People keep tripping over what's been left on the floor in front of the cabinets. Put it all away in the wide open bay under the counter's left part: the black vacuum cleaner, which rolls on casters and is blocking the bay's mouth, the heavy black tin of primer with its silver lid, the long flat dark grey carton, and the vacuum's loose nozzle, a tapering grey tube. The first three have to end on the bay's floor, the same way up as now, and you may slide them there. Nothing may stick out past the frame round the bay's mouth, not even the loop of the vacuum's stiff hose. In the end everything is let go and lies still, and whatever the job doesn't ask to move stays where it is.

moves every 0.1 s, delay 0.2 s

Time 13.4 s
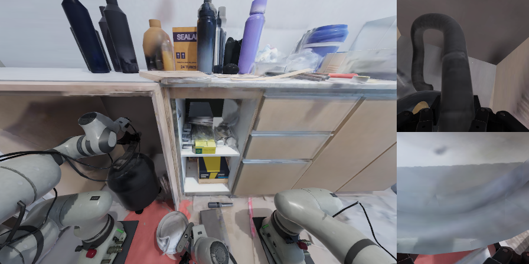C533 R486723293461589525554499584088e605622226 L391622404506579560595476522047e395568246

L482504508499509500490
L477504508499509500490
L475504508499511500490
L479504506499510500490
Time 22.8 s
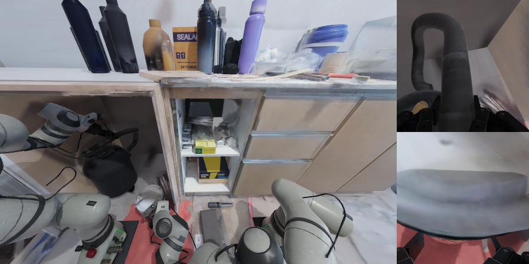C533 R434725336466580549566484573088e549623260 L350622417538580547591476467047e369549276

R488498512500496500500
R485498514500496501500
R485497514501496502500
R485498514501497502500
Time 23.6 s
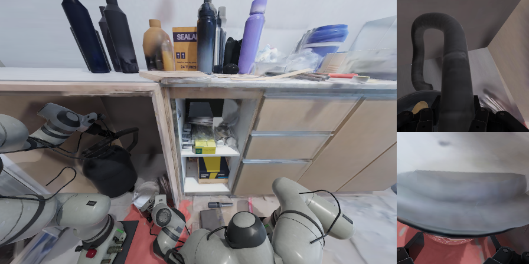C533 R427725344461580546560485578088e543623269 L350622417538580547591476467047e369549276

R484498513
R485496512
R485497512
R482494513502501501500e494511514
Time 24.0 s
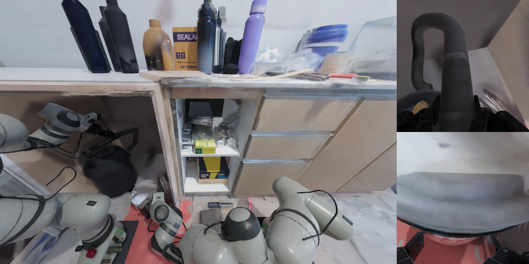C533 R422725347460579546560485579088e541625273 L350622417538580547591476467047e369549276

R477495516
R480497516502501502500
R483500513502502502500
R484499511502503502500
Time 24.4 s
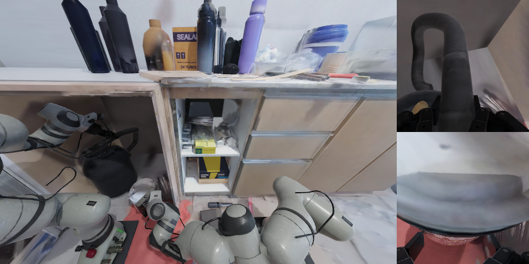C533 R417724351460579547561485578088e540629278 L350622417538580547591476467047e369549276

R484498511502503501500
R485497511501503501500
R485495511501503501500e495505520
R480495513502503502500e494509527
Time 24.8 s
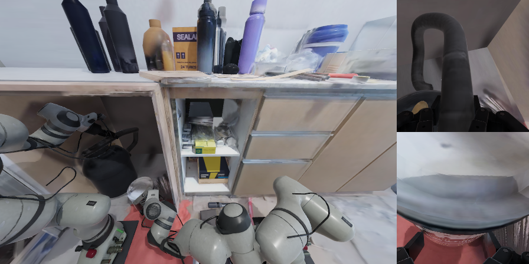C533 R412724353460577549564485575088e539634282 L350622417538580547591476467047e369549276

R480496515502502502500
R487498510
R489500508501502501500
R490500507
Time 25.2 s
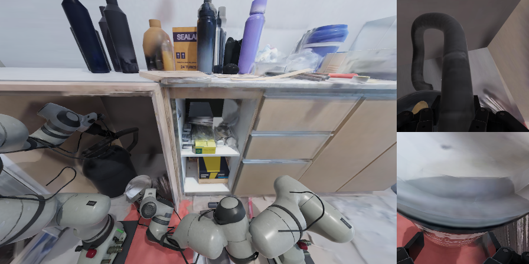C533 R407724357462576552567485572088e537637289 L350622417538580547591476467047e369549276

R489500508501502501500
R492499507e498502518
R490499508501501501500e497503522
R491498508501501501500
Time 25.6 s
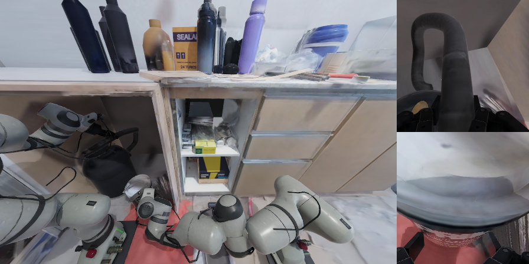C533 R404724358463576553569485570088e537640293 L350622417538580547591476467047e369549276

R492497506
R493496505501502501500
R495497504
R497496503
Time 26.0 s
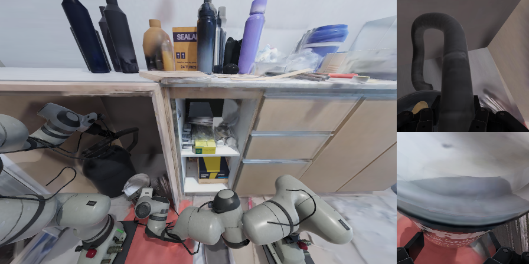C533 R402724359464576554571485569088e536641300 L350622417538580547591476467047e369549276

R498496503
R499496503
R500500500500500500500
hold
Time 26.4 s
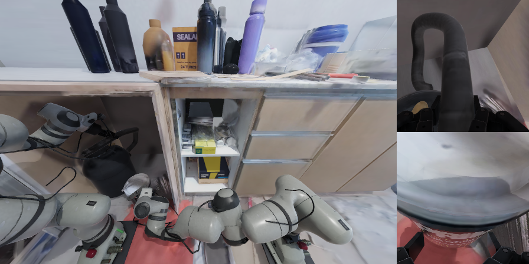C533 R401724359464576555572485568088e536642301 L350622417538580547591476467047e369549276

hold
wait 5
R509499495499499499500 L500500500500500500515
R518498490 L500500500500500500515
R528496484498498498500 L500500500500500500540
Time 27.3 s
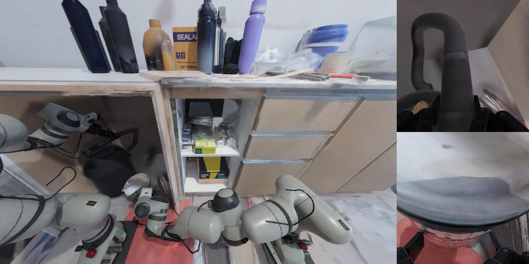C533 R401724359464576554572485568088e536641299 L350622417538580547591476467047e369549276

R531496482499498497500 L498498502501499500535
R530497486498498497500 L499497502501499500525
R528497488498498498500 L500499501500500500515
R527497484498498498500 L496490496500500500505
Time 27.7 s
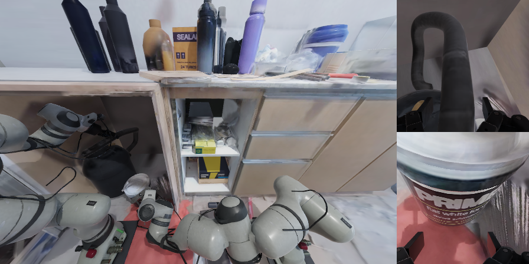C533 R411723353465578552570484570088e538631285 L350623417538580547591476467078e369549275

R528496482498499498500e509469480 L491480490
R527496479497499498500e510470481 L487471483
R527496479497499498500 L487470481
R517497488 L493483490
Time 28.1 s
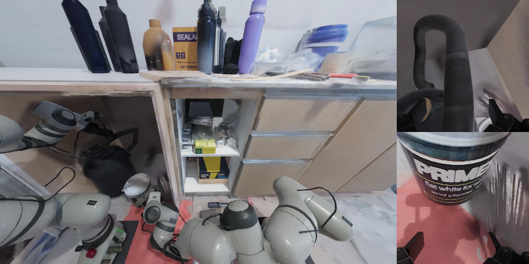C533 R421721346467581549568485572088e540621276 L348618414538579548591476467088e370550273

R516497482499500499500 L504491487499498501500
R519497479498501498500 L512494481499496502500
R517497482 L509492483500496502500
R518495479497501499500 L512496483500496502500
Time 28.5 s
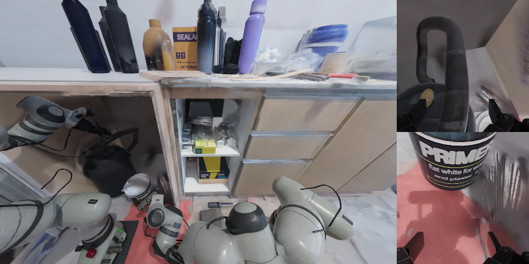C533 R428720340468583546567485572088e544613271 L347611408537580547592476468088e371552267

R518496480497501499500 L519504485499496502500
R516497483 L517502489500496502500
R517494479498500498500 L514500484501495502500
R520494479497501498500 L516502483499495501500
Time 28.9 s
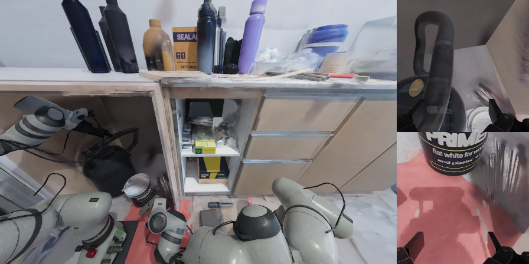C533 R435718331470585543568487572088e548607266 L353610401533581549594478473088e377557258

R516494483497501499500 L517501488499497502500
R517490481497499498500 L516501486499497502500
R520490484497499497500 L518504485497495502500
R516491486497499498500 L517503489498496502500
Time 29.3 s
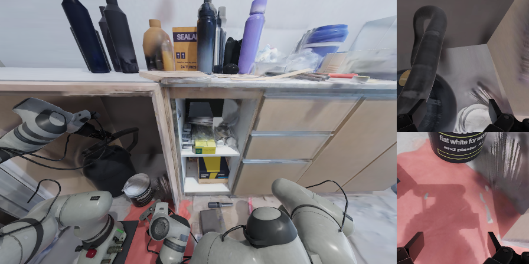C533 R440716323472587540568489572088e553600262 L359610395529582550595480478088e382563249

R518485485497498498500 L514503491498497503500
R521484487497497497500 L513506493497498502500
R523480485496497497500 L518506494497498502500
R522475485496496497500 L516505494497497503500
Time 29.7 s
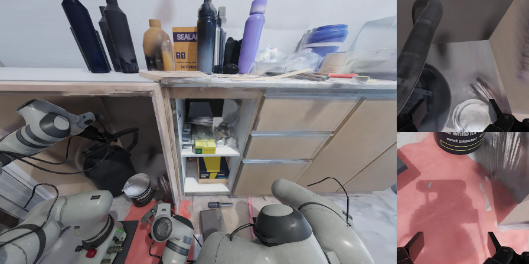C533 R446711317474590535567490574088e557593261 L366613390525584548597482483088e387567244

R522476490497495496500 L514507494496497502500
R523473489496495496500 L516507495495497503500
R516482492497497498500 L510503497497498502500
R516482493497496498500 L509503497498499502500
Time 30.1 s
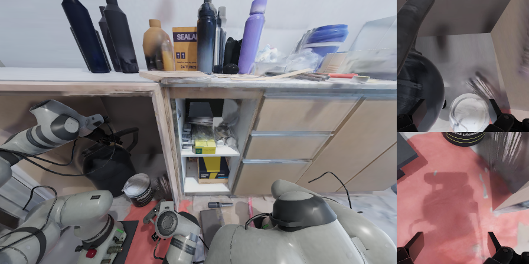C533 R454701311476593529562492578088e564581263 L373616388520588544598484487088e389569243

R518481494497495497500 L512506496497498502500
R523470489495494496500e526471510 L518509495495498503500
R517479493497496497500e519481506 L512504498497498502500
R516483494498497497500 L510503498497498501500
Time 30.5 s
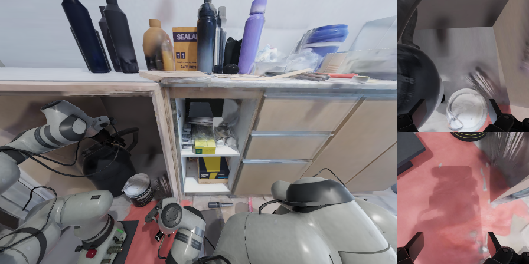C533 R460692308478595522557494582088e571571266 L377619386516590539599487490088e391570243

R518482492498495497500 L513505497497498501500
R523470489495494496500 L518508496495498503500
R516479494496496498500 L512505499497499502500
R516484495497497498500 L511504499497499501500
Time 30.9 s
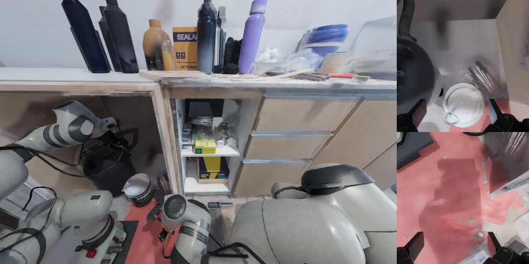C533 R467683304481597516552496586088e579563270 L382622384513593535599489493088e392570243

R518482491498495497500 L514505498496498501500
R523471486495494496500 L520508496495498503500
R515480495496497497500 L523509496494497503500
R507496501e506497503 L524511495494497503500
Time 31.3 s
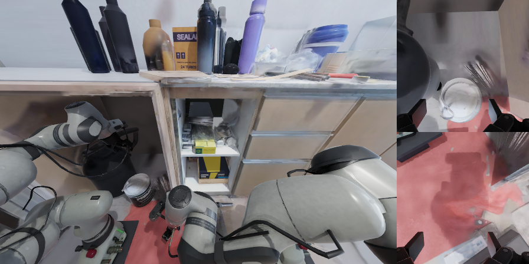C533 R473673301483598510546499589088e587556276 L388625382509595530600492495088e393569244

R502506499e500504490 L516506498496498502500
R501504496 L514504498497499502500
L513505497496499501500
L517507497496498502500
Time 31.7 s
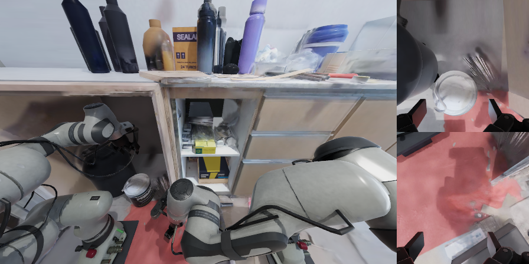C533 R475670301485599508545500589088e591553280 L395629380504597523600496499088e394568245

L513504500497498502500
R502502499 L509502499
L508502499498499501500
L509502499
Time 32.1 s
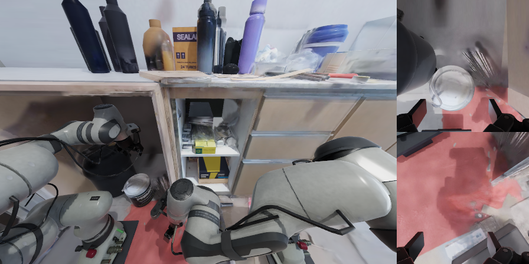C533 R475670301485599508545500589088e591553280 L400631379501598518600499501088e395567247

L509502500498499501500
L509501500
L508502499498499501500
L506501500
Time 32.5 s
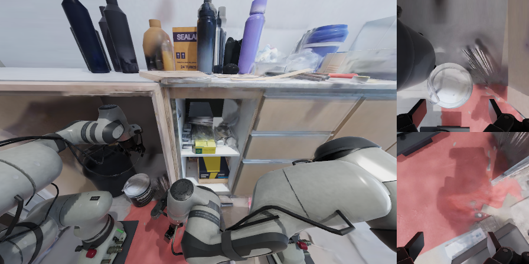C533 R475670301485599507545500589088e591553280 L402633378500599516600500502088e395566248

L504499501
L502498502
L501499501
hold
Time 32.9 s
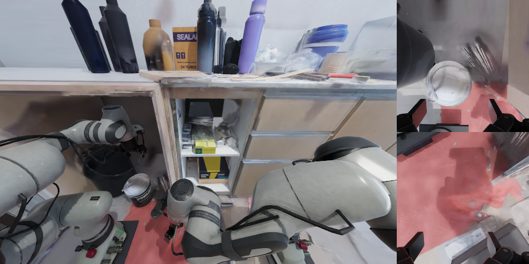C533 R476671300485599507545500590088e591553280 L404633377499599514600501503088e396565249

hold
L501498502
L501498502
L501499501
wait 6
R504503499501499499500e500501497
R515514497501497496500e501504489
R533528495502495491500e502508478
R548539496503493487500e503514465
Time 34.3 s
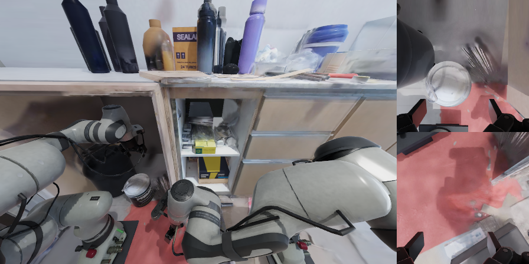C533 R477672300486599508543499590088e591554279 L404633378499599514600501503088e396565249

R560544496504492484500e506519457
R569545499503491483500e510524452
R575542504501490483500e515529449
R577536507499491485500e521534448
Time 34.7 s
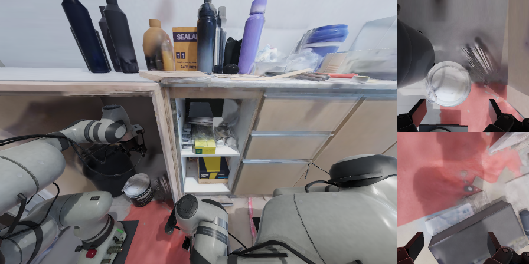C533 R499688298506599511531488594088e593559267 L404633378499599514600501503088e396565249

R575529510498491487500e526539449
R569522512497491490500e531543451
R559516512496492494500e534547456
R548510512494492498500e537548462
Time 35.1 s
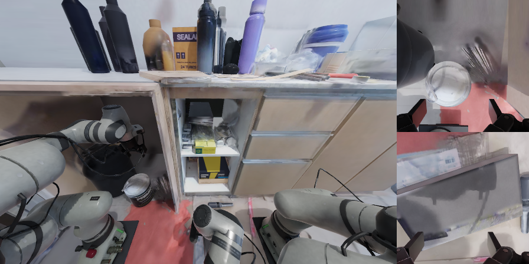C533 R531703301526596512515484598088e601572247 L404633378499599514600501503088e396565249

R537505511493491502500e538548469
R527501509493491505500e538547475
R517499507493491507500e536544482
R510497504494491508500e531540487
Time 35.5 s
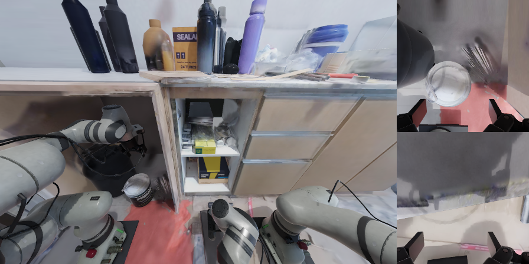C533 R551707307527596508502491600088e614590233 L404633378499599514600501503088e396565249

R504496503494491508500e525533492
R500496501496493507500e519524495
R498497499497496505500e511515498
R498499499499498502500e504507499
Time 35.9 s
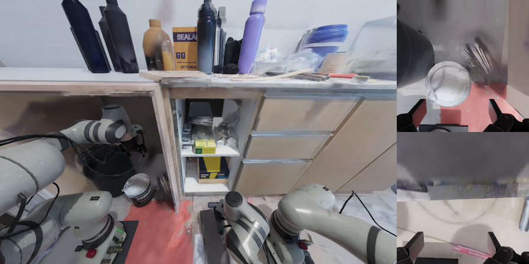C533 R555706309517598503490498599088e625604228 L404633378499599514600501503088e396565249

R498499498
R498499499
R498499499
R498499499
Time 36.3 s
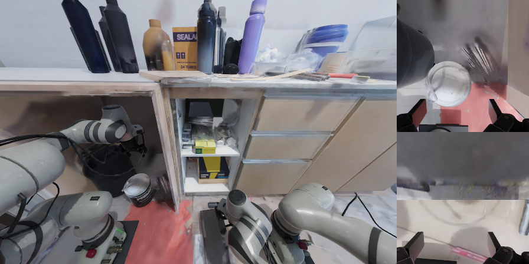C533 R555706309514599502487499599088e628607228 L404633378499599514600501503088e396565249

R498499499
R498499499
hold
hold
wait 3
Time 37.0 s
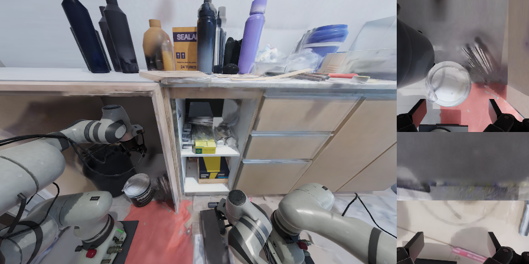C533 R555705309514599502487500599088e628608228 L404633378499599514600501503088e396565249

R499512500499500503500
R499524500499500505500
R500536501499500507500
R499538500499500507500
R499526500499500506500
R499526501500501505500
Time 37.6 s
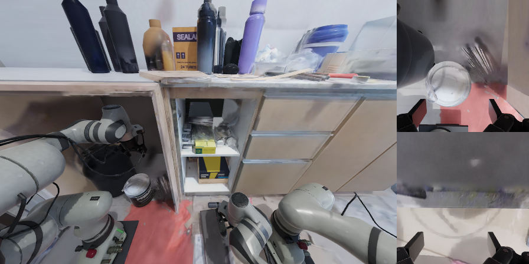C533 R554715308507600500487500599088e628609227 L404633378499599514600501503088e396565249

R498531499499501507500
R500528500500500505500
R498521502500500505500
R493516499499500505500e489500499
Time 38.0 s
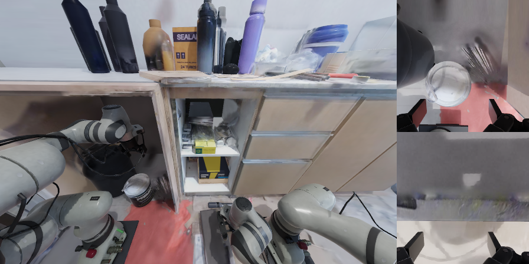C533 R554726308499600499488501599088e626612227 L404633378499599514600501503088e396565249

R492514499499500505500e488498499
R490508499500500504500
R487500498500500504500
R488500498500500503500
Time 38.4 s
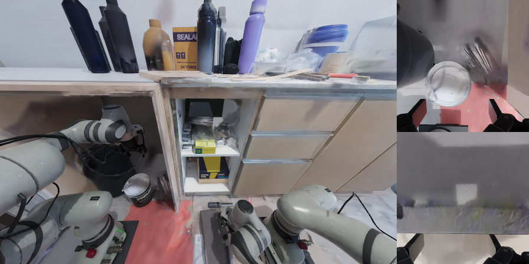C533 R551732308493600499487501599088e623614226 L404633378499599514600501503088e396565249

R481500496500501503500
R473500495500501503500e483500499
R470499495e479499499
R471498496499501502500
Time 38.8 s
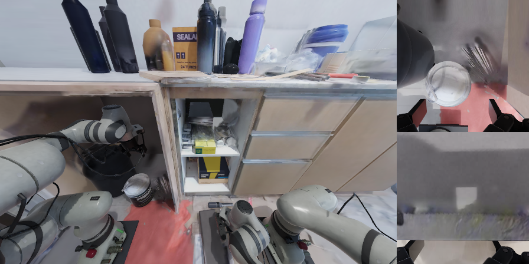C533 R547732307490600499488500599088e621615226 L404633378499599514600501503088e396565249

R473498496
R474499496500501502500
R474499495
R473499495500501503500
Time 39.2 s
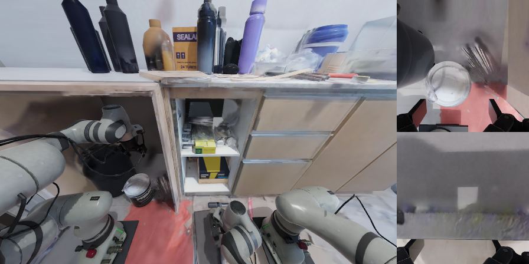C533 R538732306489599498488501599088e614615225 L404633378499599514600501503088e396565249

R473499495
R473499496500501502500
R473499496500502502500
R472499496
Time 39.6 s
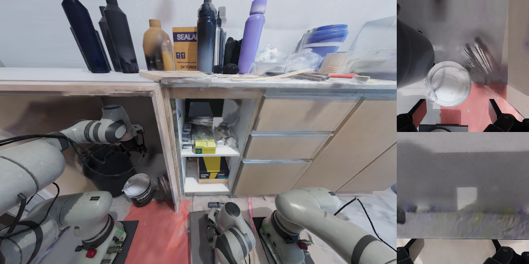C533 R530732305487599498489501599088e610618225 L404633378499599514600501503088e396565249

R473499496
R473499496500501502500
R473499495
R473499495500501502500
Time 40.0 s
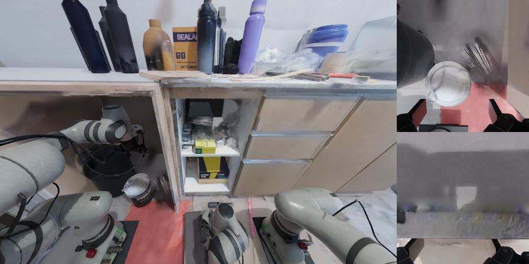C533 R521732304486599498491500600088e605620226 L404633378499599514600501503088e396565249

R473499495500501502500e484497503
R473500495e483495504
R475500496500502502500
R476499496
